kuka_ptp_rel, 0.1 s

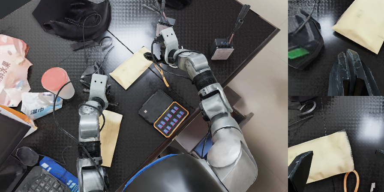R joints -43 -35 -3 37 37 42 16, 431 -254 64, 80 17 -58, 2 -96 -27, 80. L joints -50 7 -20 26 -7 44 -23, 406 -37 42, 56 -58 -59, -70 -71 3, 0. Camera 85 13 722, 30 -19 -93, -54 -84 0

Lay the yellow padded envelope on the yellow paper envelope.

R: PTP_REL {A1 -0.39, A2 0.24, A3 0.21, A4 0.93, A5 -0.30, A6 -0.54, A7 0.28}
R: GRIP(82.2)
L: PTP_REL {A1 -0.01, A2 -0.20, A3 -0.05, A4 1.02, A5 0.08, A6 -0.91, A7 0.02}
